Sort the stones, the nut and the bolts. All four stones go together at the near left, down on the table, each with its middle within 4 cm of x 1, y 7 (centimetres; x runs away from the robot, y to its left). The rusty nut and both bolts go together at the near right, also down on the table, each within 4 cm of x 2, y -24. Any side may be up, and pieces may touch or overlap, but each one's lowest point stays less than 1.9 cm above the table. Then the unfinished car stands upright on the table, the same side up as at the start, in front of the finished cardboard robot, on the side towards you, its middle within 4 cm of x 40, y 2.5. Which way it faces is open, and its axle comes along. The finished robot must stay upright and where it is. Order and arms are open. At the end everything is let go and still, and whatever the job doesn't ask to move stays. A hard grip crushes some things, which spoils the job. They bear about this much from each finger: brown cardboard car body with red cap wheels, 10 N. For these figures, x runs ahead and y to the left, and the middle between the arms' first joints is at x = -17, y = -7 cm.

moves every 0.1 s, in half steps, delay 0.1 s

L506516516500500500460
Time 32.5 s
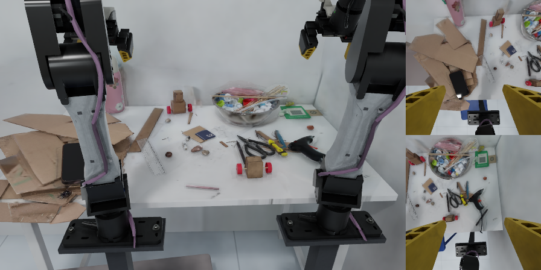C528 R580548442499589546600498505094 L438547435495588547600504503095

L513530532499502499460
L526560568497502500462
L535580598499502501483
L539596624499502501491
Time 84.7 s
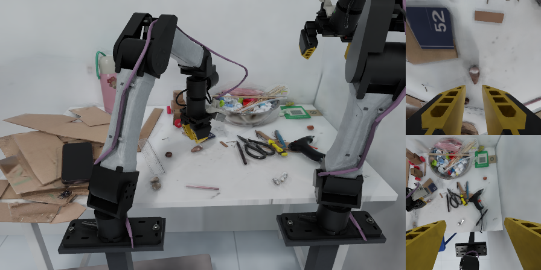C528 R580548442499589546600498505094 L490613456496600501559503419026

L504502496502504496500
L503502494
L502502493
L503500494
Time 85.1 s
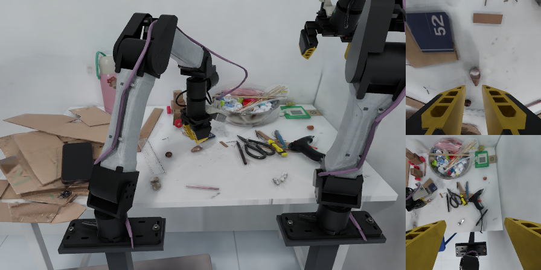C528 R580548442499589546600498505094 L490614456497600501557503418026

L504494496
L506490500
L504490499
L503490500
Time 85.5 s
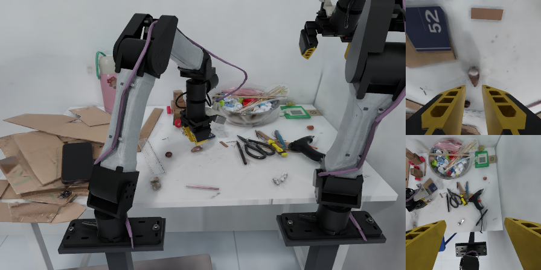C528 R580548442499589546600498505094 L490615455497600501557502418026

L503490500
L503492500
hold
hold
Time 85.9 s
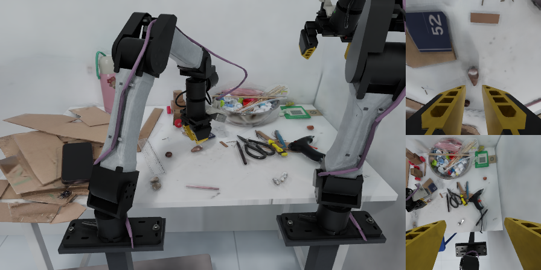C528 R580548442499589546600498505094 L490613455498600502557502418026

hold
hold
L500516500499500501512
L500532500500500500512
L500542500499500501507
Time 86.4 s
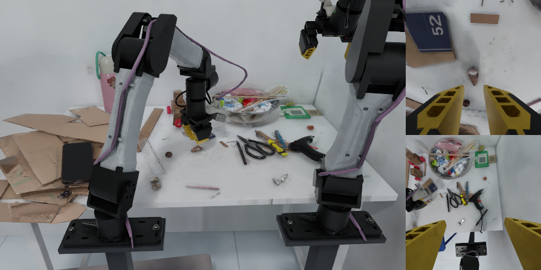C528 R580548442499589546600498505094 L490614455498600502557502418034

L500548500
L503542506
L501542504
L500540500
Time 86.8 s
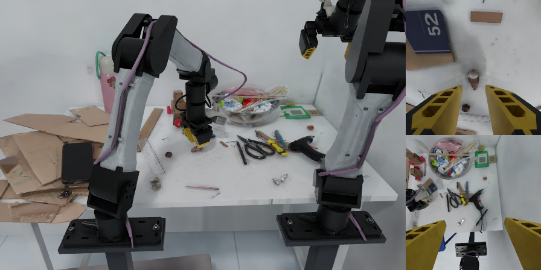C528 R580548442499589546600498505094 L490616456499600503557503418038

L497538497494500503500
L496536496494500503500
L496534496493500504500
L497532494493500504500
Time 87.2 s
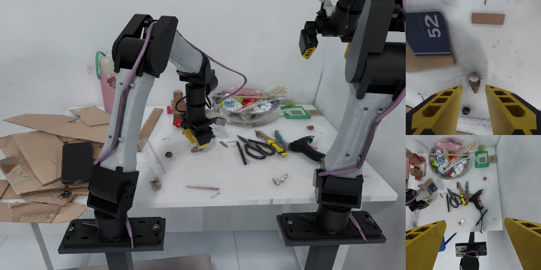C528 R580548442499589546600498505094 L491617456500600504557504418038

L499530496493500504500
L497524497494500503500
L499512499
hold
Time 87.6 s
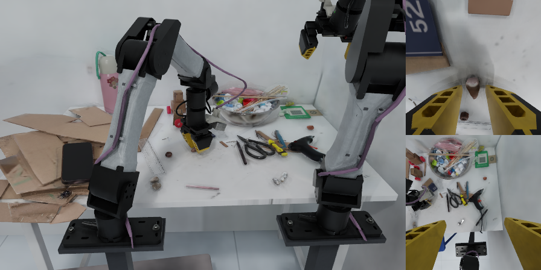C528 R580548442499589546600498505094 L490621455498600501557502418038

hold
hold
hold
L500500500500500500472
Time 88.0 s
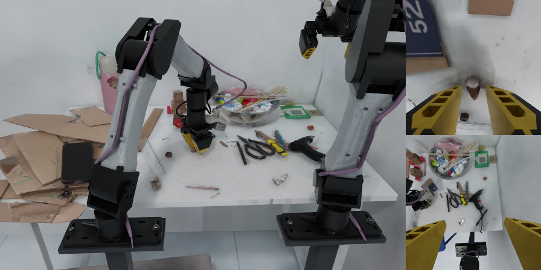C528 R580548442499589546600498505094 L490621455498600501557502418038

L500498500500500500472
L500498500500500500484
L500498500500500500491
L500498500500500500491
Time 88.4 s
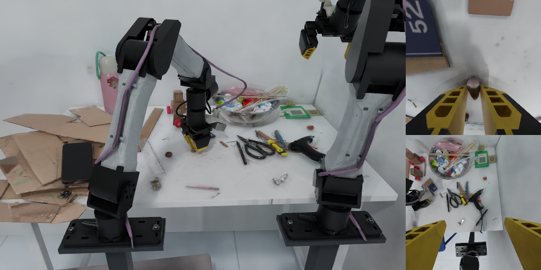C528 R580548442499589546600498505094 L490621455498600501557502418020

L500500500500500500491
L501472501
L501444501
L482416460
L462396416501504499490
L436412361
L426438335500506500490
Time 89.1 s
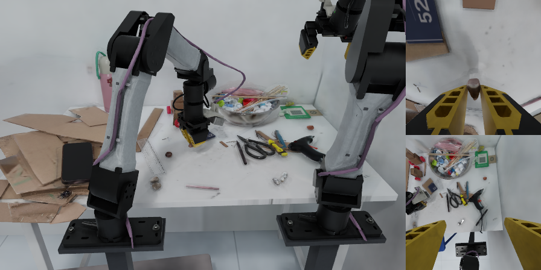C528 R580548442499589546600498505094 L487612449498600502556502417020

L426488335499508501490
L431520347499508501490
L454544396501508499490
L474554442506506497490
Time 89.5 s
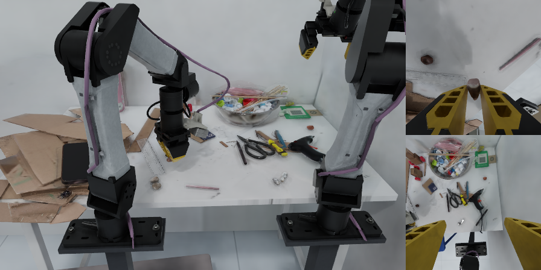C528 R580548442499589546600498505094 L474610421497600498555500416020

L496550487510504496490
L507542507512504495490
L509530516512504495490
L508524515507502496490
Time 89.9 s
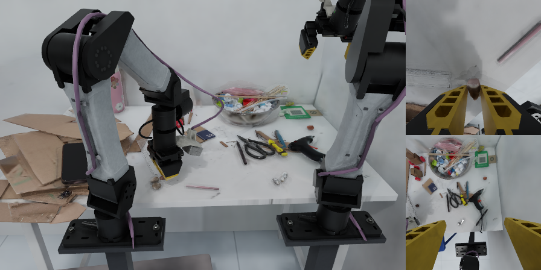C528 R580548442499589546600498505094 L472617415497600499553500416020

L504518507
L503510503
L500506500
L500504497
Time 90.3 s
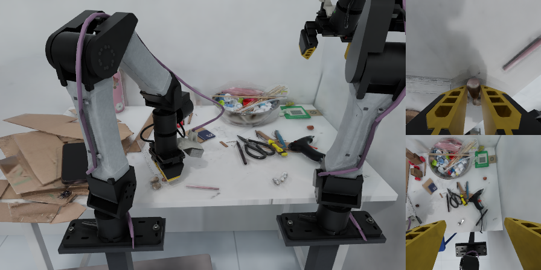C528 R580548442499589546600498505094 L472620417498600501553502415020

L499504496
L497504494
L499502496
hold
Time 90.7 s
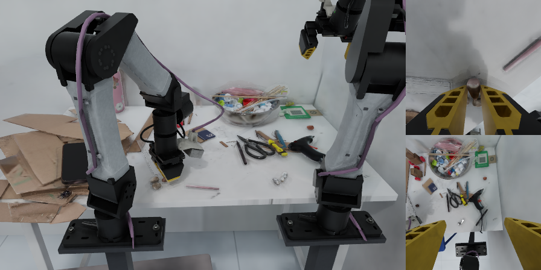C528 R580548442499589546600498505094 L472620416498600501553502415020

hold
hold
R500500500500500500460 L500498500500500500514
R500500500500500500460 L500498500500500500511
R505518514497500500463 L500474500500500500508
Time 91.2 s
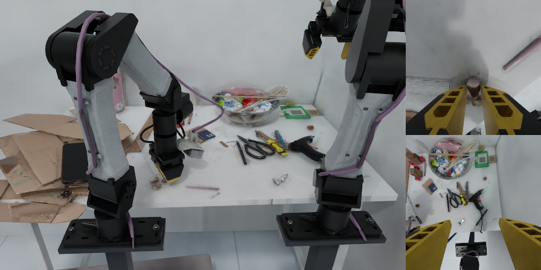C528 R580548442499589546600498505066 L472620416498600501553502415026

R510536529494500500484 L500448500
R521576562489500499492 L490416509504492496500
R531606591486500499500 L482390519509484492500
R540624612482502498500 L456366526513460485500
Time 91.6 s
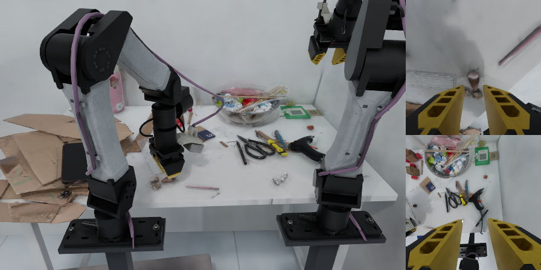C528 R580552445499590543600499505041 L472616416499600501553502415031

R545624621483502496500 L434354528515442481500
R548620624485502495500 L419344530521428478500
R549618620483502494500 L416342530524422476500
R549614620483502494500 L415344531525420477500
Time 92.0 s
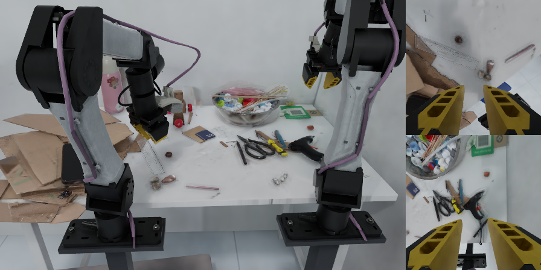C528 R586577463497596526600502504041 L461592424507598517577506436031

R551610621483502494500 L415346534527420479500
R550616614478502493500 L416346536528424483500
R547622606473502494500 L418346537530428486500
R539616578469502496500 L428364533523440490500
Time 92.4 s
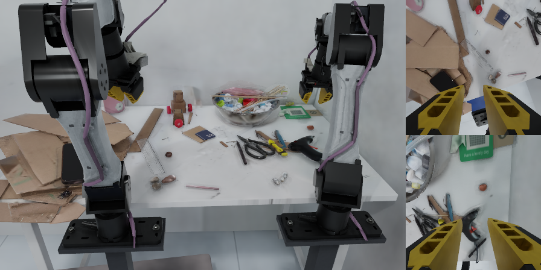C528 R592597485499599516600501503041 L448567430504593537596506474031

R530604545468502497500 L438384530517450492500
R519576509472502499500 L457420518509464495500
R512552489475502499500 L467444508504474496500
R507528478480502499500 L480470499501484499500
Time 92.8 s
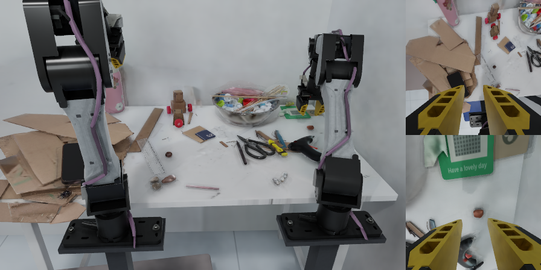C528 R597612497500600508600500503041 L440551435498588547600505496031

R507514480486502499500 L486482496501488499500
R504512478486502499500 L490488498500492500500
R505512482489500499500 L490488501503494500500
R505514482489500499500 L491486502504494502500
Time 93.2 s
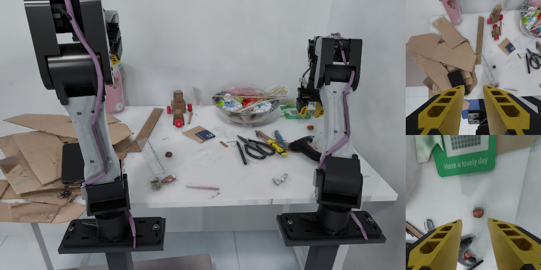C528 R597614496500600503600500503041 L439549435497589546600503500031

R505516482489502499500 L490486504504494502500
R505514485492502500500 L493486504504494502500
R505510490 L494490503
R502502496 L496498501
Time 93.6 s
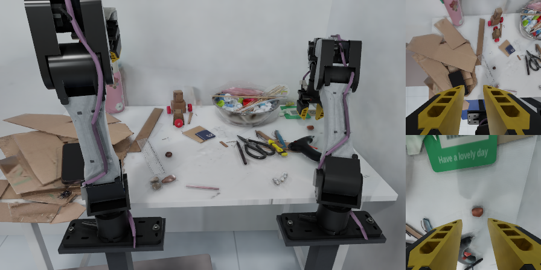C528 R597615495500600500600500502041 L438547435497588547600503502031

L496502501
hold
hold
hold
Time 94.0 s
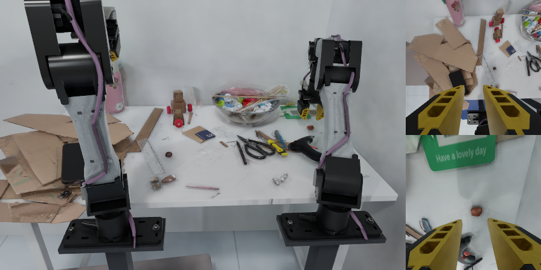C528 R598616494500600499600500502041 L438547435496588547600503503031

hold
R500518497
R503534497
R506538500
R511528512507500499500
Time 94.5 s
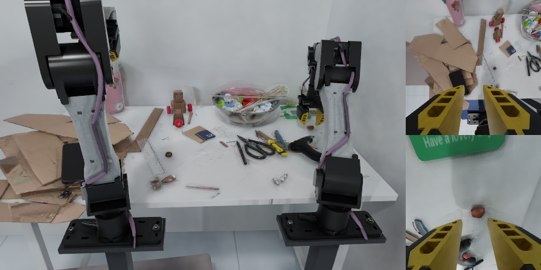C528 R597621491499600495600501502041 L438547435496588547600503503031

R512514519511500498500
R512508519511500498500
R508504515509498498500
R508500515507498499500
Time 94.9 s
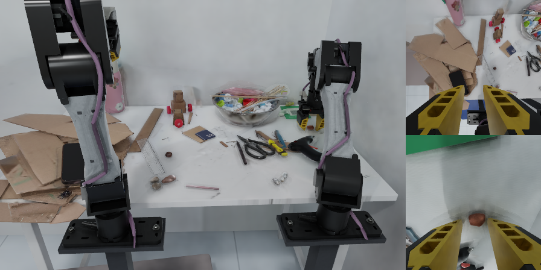C528 R598624491500600495600501501041 L438547435496588547600503503031

R506500513507498499500
R506500513507498499500
R506500513507498499500
R506500513507498499500
R506500513507498499500
R505500512
R504500507
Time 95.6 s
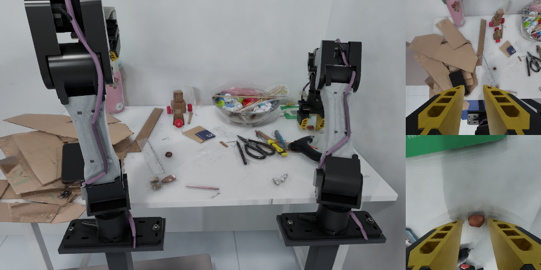C528 R598624492500600496600500502041 L438547435496588547600503503031

R501500504
hold
hold
hold
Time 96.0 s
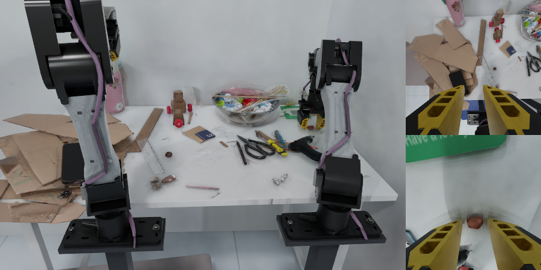C528 R599624493500600498600500502041 L438547435495588547600503503031

hold
R500500500499500501471
R500498500500500500471
R497498497497500500484
R495500494496500501491
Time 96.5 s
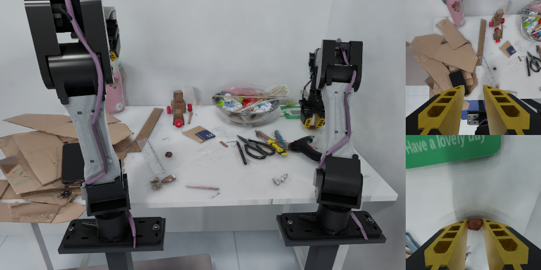C528 R599624494501600500600499502022 L438547435495588547600503503031

R495498494496500501491
R495498494496500501490
R495498494
R497500497
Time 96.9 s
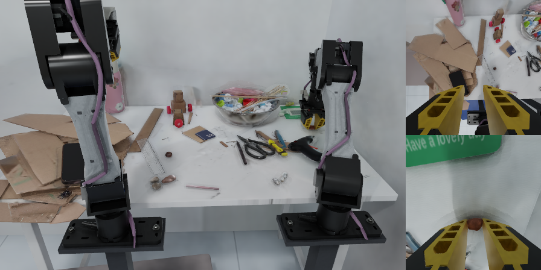C528 R599624494501600499600499502022 L438547435496588547600503503031

hold
hold
hold
hold
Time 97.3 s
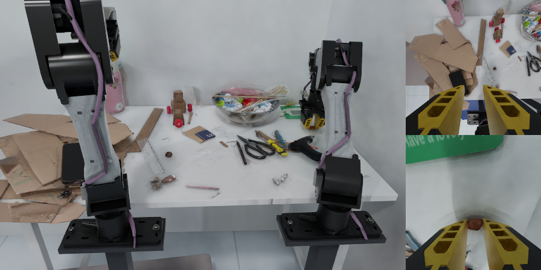C528 R599624493501600498600499502022 L438547435496588547600503503031

R501474501
R500448500
R463430474500496500490
R423426443500490500490
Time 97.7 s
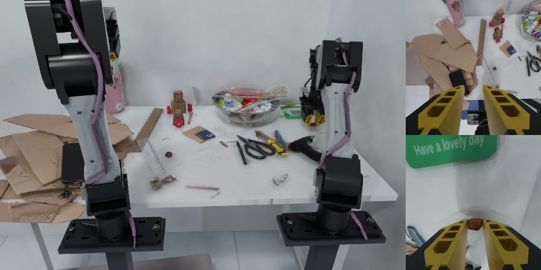C528 R599621494501600499600499502022 L438547435496588547600503503031

R378432408497482500490
R354420414510476499490
R349428426520474498490
R354446425518474499490
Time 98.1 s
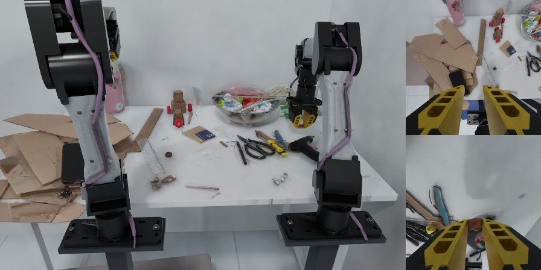C528 R581614477500600491599501513022 L438547435496588547600503503031

R358466424517476501490
R358476421514476501490
R355480415513478502490
R355478415514478504490
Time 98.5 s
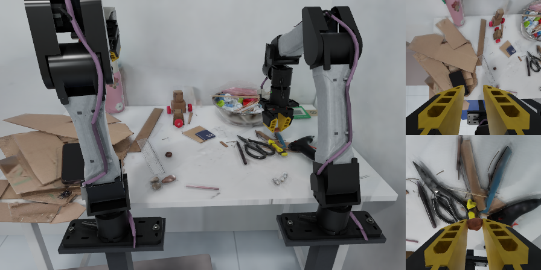C528 R560611464502600492596500528022 L438547435496588547600503503031

R357480411514480504490
R357484408513482505490
R356488407510482505490
R356494404508484506490
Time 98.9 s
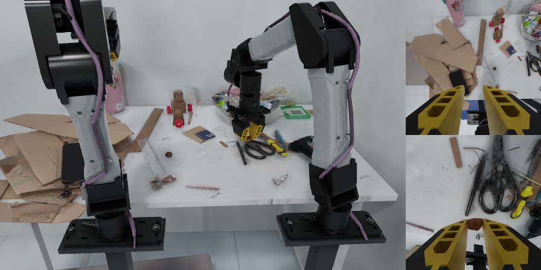C528 R535610449503600494590500545022 L438547435496588547600503503031

R356498404508484506490
R359500401508484506490
R359506401505484506490
R356514407503484506490
